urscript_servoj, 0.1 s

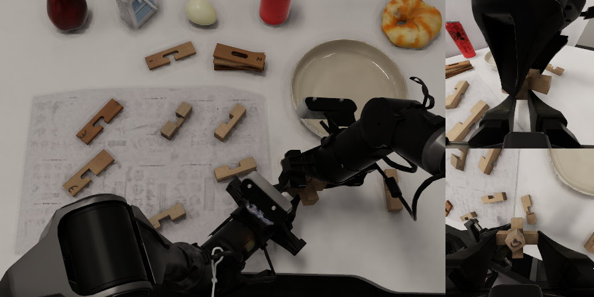R joints 28 100 -55 26 44 -2, 258 -99 89, -4 34 -94, 17 -92 -34, 69. L joints -71 124 -43 -30 -56 11, 248 -81 53, 68 -61 -40, -67 -74 -1, 19. Camera -1 26 859, 37 0 -93, 4 -100 1
servoj([0.4887, 1.7396, -0.9663, 0.4591, 0.7720, -0.0284]) # right
rq_move(79) # right
servoj([-1.2404, 2.1676, -0.7563, -0.5217, -0.9758, 0.1836]) # left
rq_move(207) # left

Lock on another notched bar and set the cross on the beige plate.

servoj([0.5214, 1.7417, -1.0006, 0.3715, 0.7818, 0.2714]) # right
rq_move(107) # right
servoj([-1.2404, 2.1675, -0.7562, -0.5213, -0.9775, 0.1835]) # left
rq_move(241) # left
